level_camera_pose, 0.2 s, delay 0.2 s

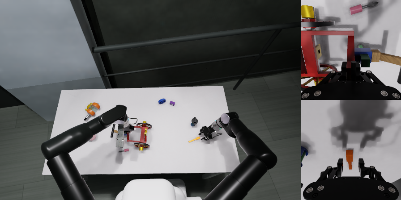R 335 1230 370, -39 91 -14, 34 0 -94, 28. L -140 1151 381, 4 100 -1, -99 4 10, 12. Camera 1277, 0 89 46, 100 0 0
R584807343461591486534500406028 L465788345504600499401504510012

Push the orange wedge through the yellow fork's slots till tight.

L466789345500600499401500510000
